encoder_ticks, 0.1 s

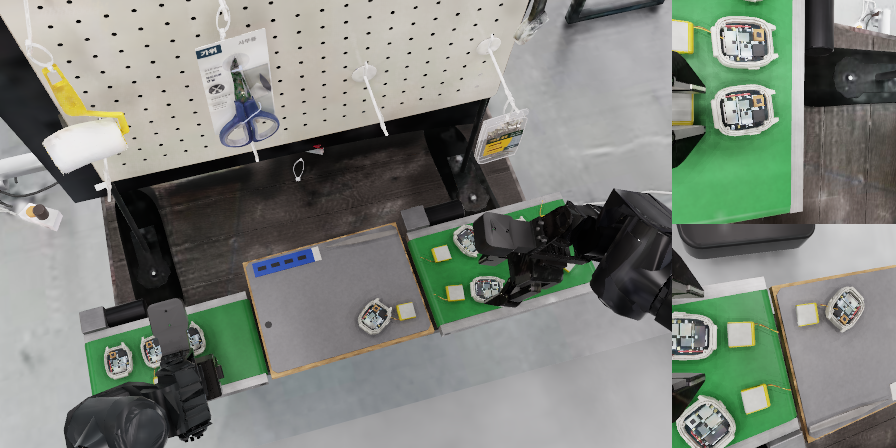R joints -41 -54 60 -90 -12 30 57, 468 -266 165, 8 41 -91, 98 -19 0, 57. L joints -28 38 -51 -86 90 39 50, 470 203 77, 43 1 -90, 4 -100 0, 26. Camera 161 56 1198, 40 -10 -91, -25 -97 0
1580,1430,2731,1022,1906,2393,2698,57,1731,2481,1465,1069,3073,2487,2618,26

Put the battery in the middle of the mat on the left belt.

1580,1430,2731,1022,1906,2393,2698,57,1732,2481,1466,1068,3074,2488,2619,41
